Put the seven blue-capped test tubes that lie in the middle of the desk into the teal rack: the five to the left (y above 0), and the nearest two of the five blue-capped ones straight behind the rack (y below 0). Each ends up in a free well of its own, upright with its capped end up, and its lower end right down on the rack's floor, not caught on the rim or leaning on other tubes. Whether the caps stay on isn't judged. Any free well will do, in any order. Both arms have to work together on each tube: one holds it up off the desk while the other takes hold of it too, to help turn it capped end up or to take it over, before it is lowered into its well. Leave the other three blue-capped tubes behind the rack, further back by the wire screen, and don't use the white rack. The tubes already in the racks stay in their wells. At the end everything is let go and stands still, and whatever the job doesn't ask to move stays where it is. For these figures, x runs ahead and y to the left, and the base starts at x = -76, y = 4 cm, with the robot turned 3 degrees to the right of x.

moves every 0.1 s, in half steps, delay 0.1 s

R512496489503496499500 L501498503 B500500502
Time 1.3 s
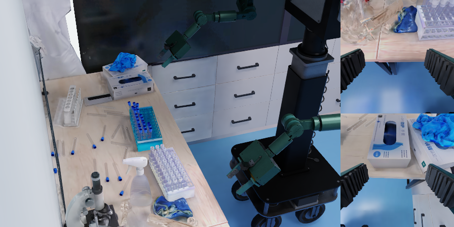C537 R487802764430568478467497594080e605752806 L559804544430568478470501595080e680751581 E500547

R527498481506492496500 L507498504501500498500
R550496462509484492500 L510492509499504496500
R571490443513476492500 L510490514498506493500
R587488432516468488500 L512486521497510491500
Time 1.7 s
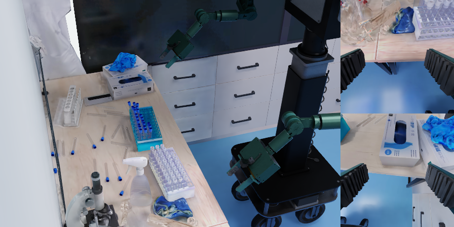C537 R493799757434571475459494591080e606752805 L560802546431569479473502596080e680751580 E500547

R596486424518462485500 L515480526497512489500
R595486421518458485500 L519476533497516484500
R594486423517456487500 L519472540495522482500
R594486423514452488500 L521472540496524480500
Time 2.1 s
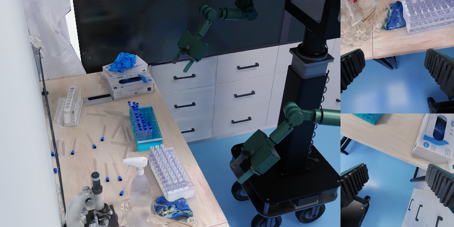C537 R514796739451581467434489574080e605751805 L563798554436576485486508599080e680750576 E500547

R595486421513448487500 L520472542496526480500
R596486420511446487500 L518472542497528482500
R595486421508446488500 L519474540497528482500
R595488421506444489500 L519474540497528482500
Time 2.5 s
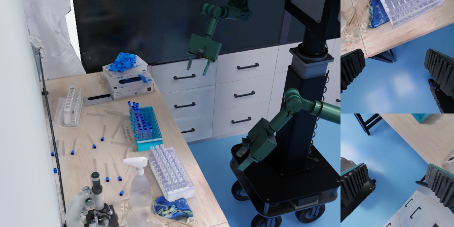C537 R534793722473587460410491542080e597750802 L567791563446584495509511599080e674748569 E500547

R596488420504444489500 L518474542499528483500
R596488420499444489500 L518474542499528483500
R596488420495444490500 L517476544499530485500
R597488420492446491500 L517476545501530485500
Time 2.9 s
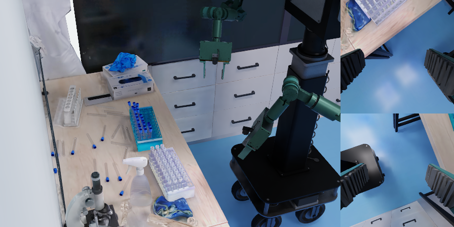C537 R554790704498589455400497500080e589748794 L570786573457590505533511594080e666746564 E500547

R597488420492446491500 L519476546502530486500
R596490420490448491500 L519476546504530487500
R596488418486452491500 L519478546504528489500
R598490418485456493500 L516482541502522492500
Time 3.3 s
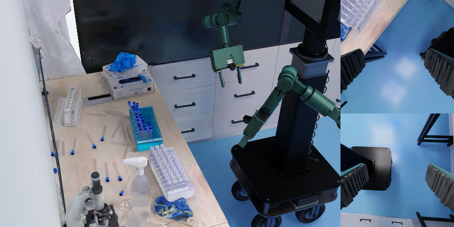C537 R575788687522586453408502461080e585746782 L574781584469594515555505583080e658744562 E500547

R598490418485458493500 L515484537502516492500
R589490426485464493500 L512488529502512494500
R583492432485470493500 L510492522501510496500
R559494454491480495500 L508496515501506496500
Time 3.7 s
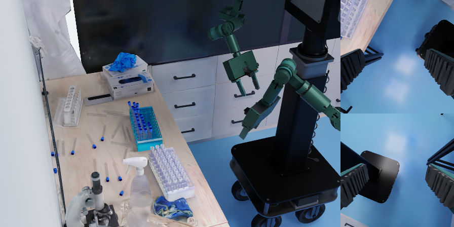C537 R594787670539579453423501436080e587743770 L577777590475595519565502576080e653742562 E500547

R536496472495490496500 L505496510
R519498487496494499500 L503498503
R507498498
hold
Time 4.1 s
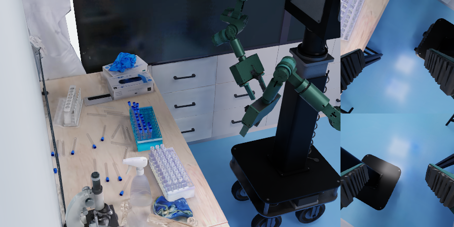C537 R601786665544577454428500431080e588742764 L578777592477595520567501574080e651742563 E500547

R504500501
R504500499
hold
hold
B505501497
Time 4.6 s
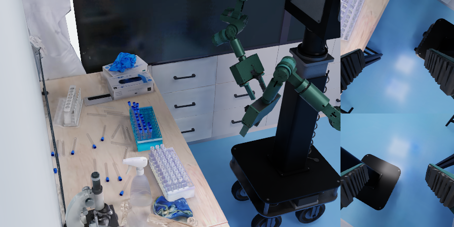C537 R601786665544577454428499430080e588742764 L578777592477595520567501574080e651742563 E500547

B510502494
B514503491
B518504490
B519504489
B519505489
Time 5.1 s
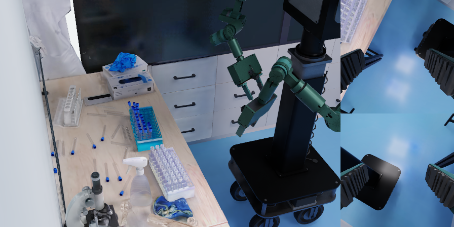C537 R597786664544577453427499431080e586742764 L573777592477595520568501573080e647742562 E500547

B519505489
B519505489
B518505489
B518504489
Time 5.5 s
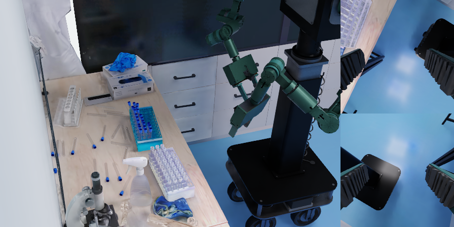C537 R592786663543577452426499433080e583742763 L566777591477595521570501572080e639742559 E500547

B518504489
B519504489
B519505489
B519505489
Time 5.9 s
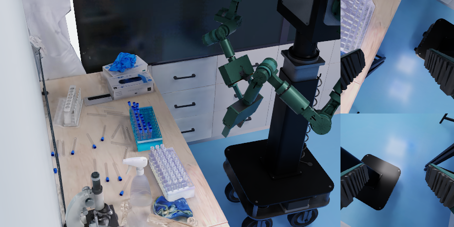C537 R587786662541577451425499434080e580742762 L560777591478595521571501570080e632742557 E500547

B519505489
B519505489
B519504489
B519504489
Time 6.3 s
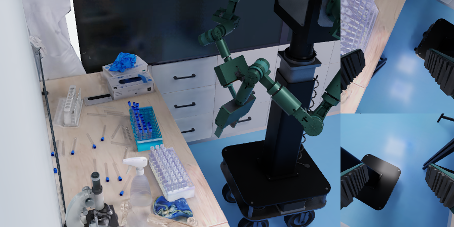C537 R582786661540577450423499436080e577742761 L553777591478595522573501568080e624742555 E500547

B518504489
B518505489
B518505489
B519505490
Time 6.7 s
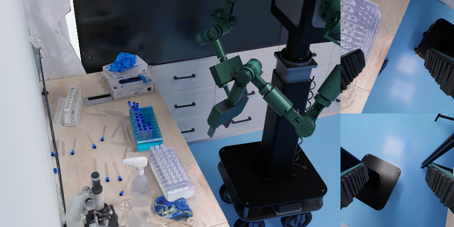C537 R577786660539577449422499438080e574742761 L546777591479595522574501567080e617742554 E500547

B519505489
B519505489
B519505489
B519505489
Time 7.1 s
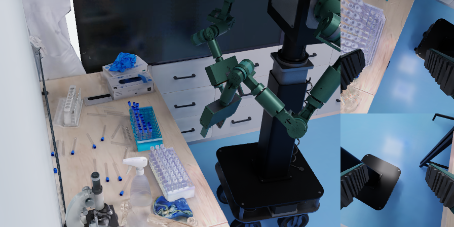C537 R571786659538577449420499439080e571742760 L539777590479595523576501565080e609742552 E500547

B518504489
B518504489
B518504489
B519505489
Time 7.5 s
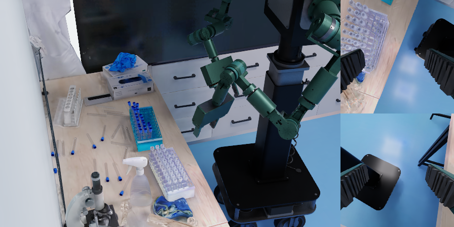C537 R566786659537577448419499441080e568742759 L533777591480595523577501564080e601742551 E500547

B519505489
B519505489
B519505489
B518505489
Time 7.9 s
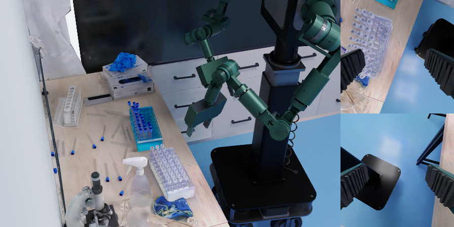C537 R561786658536577447418499443080e565742759 L526777591480595524579501562080e594742550 E500547

B518505489
B518505489
B519505489
B519504489
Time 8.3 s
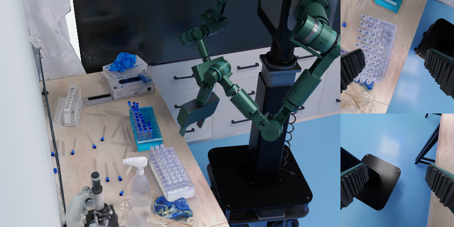C537 R556786658535577446417499445080e562742758 L519777591481595524580501560080e586742548 E500547

B519504489
B519504489
B518504489
B518504489
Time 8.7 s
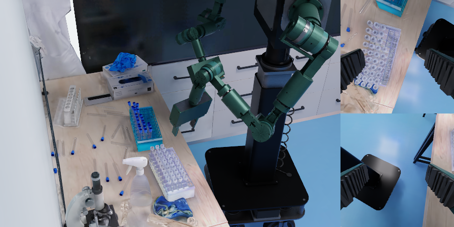C537 R550786657534577445415499447080e559742758 L512777592481595524581501558080e578742548 E500547

B518504489
B519504489
B519504489
B519504489
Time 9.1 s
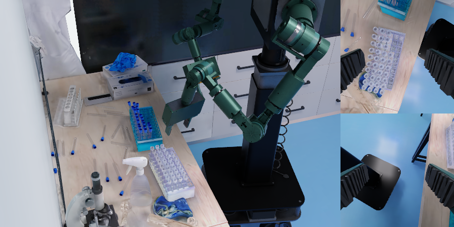C537 R545786657532577445414499449080e556742757 L506777592482595525583501556080e571742547 E500547

B519504489
B519504489
B519504489
B519504489
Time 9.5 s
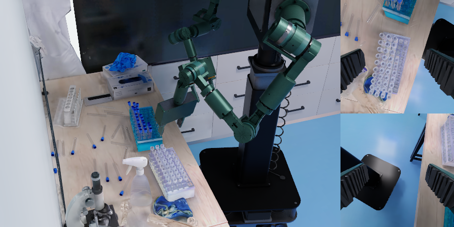C537 R540786657531577444413499450080e553742757 L499777593483595525584501555080e563742546 E500547

B519503489
B519503489
B519503489
B519503489
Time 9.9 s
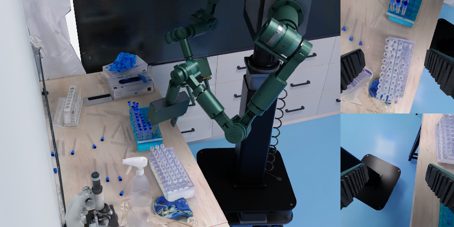C537 R535786657530577443412499452080e550742756 L492777594483595526585501553080e555742545 E500547

B519503489
B519503489
B519503489
B519503489
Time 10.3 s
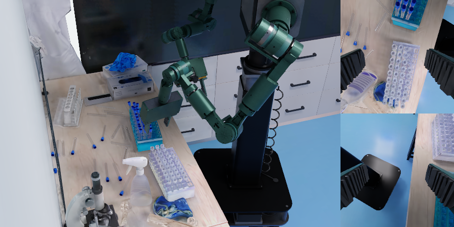C537 R529786657529577443411499454080e547742756 L486777595484595526586501551080e548742545 E500547

B519503489
B519503489
B519503489
B519503489
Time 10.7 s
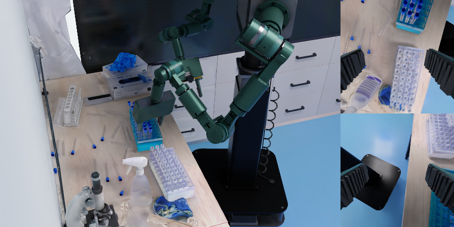C537 R524786657527577442410499456080e544742756 L479777596484595526587501549080e540742545 E500547

B519502489
B519502489
B519502489
B519503489
